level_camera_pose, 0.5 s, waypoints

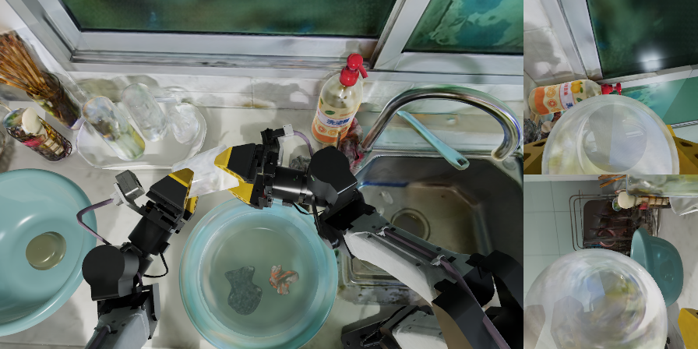R -62 547 215, -98 4 21, 3 100 -3, 91. L -124 541 199, 54 -10 84, 5 -99 -15, 66. Camera 768, 0 93 36, 100 0 0
R484637304402504521503600497091 L469635300554490584505401485066

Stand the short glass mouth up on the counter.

R483634304402502521501600498071 L469635300554491584506401485060
